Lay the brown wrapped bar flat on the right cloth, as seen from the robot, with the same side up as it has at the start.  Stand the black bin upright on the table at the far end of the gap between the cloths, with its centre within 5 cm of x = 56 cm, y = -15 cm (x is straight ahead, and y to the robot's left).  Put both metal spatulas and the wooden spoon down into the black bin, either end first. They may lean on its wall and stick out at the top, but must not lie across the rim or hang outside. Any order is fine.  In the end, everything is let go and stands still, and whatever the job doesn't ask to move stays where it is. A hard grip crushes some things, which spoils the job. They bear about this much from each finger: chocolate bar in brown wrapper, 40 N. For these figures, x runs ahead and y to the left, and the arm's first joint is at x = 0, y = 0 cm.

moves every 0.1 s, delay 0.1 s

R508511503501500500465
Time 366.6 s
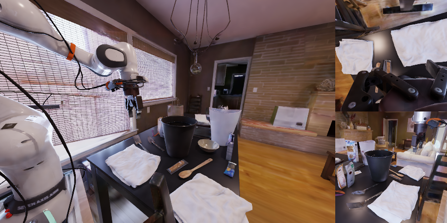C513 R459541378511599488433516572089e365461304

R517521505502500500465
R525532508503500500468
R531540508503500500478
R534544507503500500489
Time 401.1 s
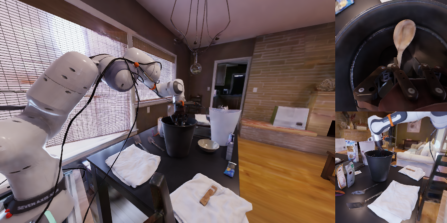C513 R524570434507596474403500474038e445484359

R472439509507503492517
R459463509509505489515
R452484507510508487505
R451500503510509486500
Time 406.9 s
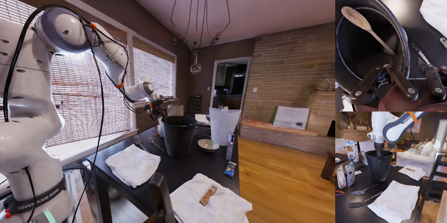C513 R491568443538592501408538500047e414460347

R499499499499500500460
R499499499499500500468
R499500498499500500478
R499500498499500500487
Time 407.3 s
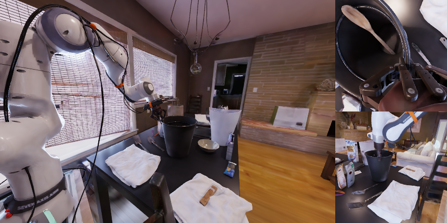C513 R491567443538592501408538499012e414460347

R499500498499500500488
R499500497499500500488
R499500497
R499500497
R499500497
R499500497
R499500497
R499500498
R499500498
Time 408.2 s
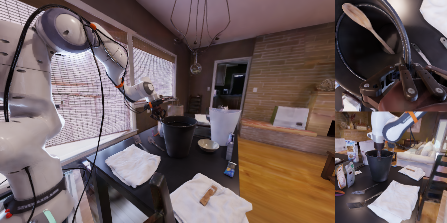C513 R491567443538592500408538499012e414460347

R499500498
hold
hold
R499487499
R499474499
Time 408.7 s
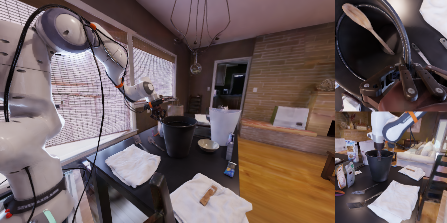C513 R491567443538592500408538499012e413460347

R498456491
R498439486
R498443474
R498455463502498497490
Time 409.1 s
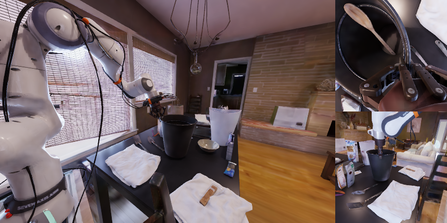C513 R489560440536593498407536500012e408458345

R497471455502498497490
R495484449502499497490
R495489448502498497490
R496490451503498496490
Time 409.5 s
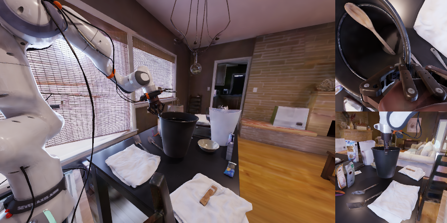C513 R488553427535594496406535500012e396455339

R496490453504497496490
R496490454505497495490
R495490457505497495490
R495498460505497495490
